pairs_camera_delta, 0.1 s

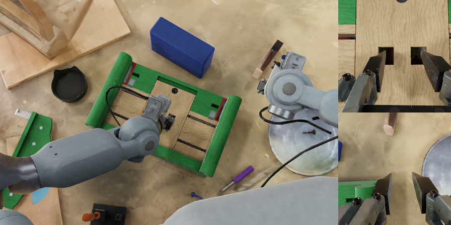R 298 -64 1037, 14 -6 99, 92 37 -11, 27. L -18 4 1122, 18 -19 97, 92 37 -10, 45. Camera 1221, 0 -27 -96

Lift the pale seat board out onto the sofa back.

R: position x=+0 y=+0 z=+0 rotation rx=+0.1 ry=+0.0 rz=+0.0 grip=-1 | L: position x=-2 y=+9 z=+22 rotation rx=-0.3 ry=-0.1 rz=+0.0 grip=+1
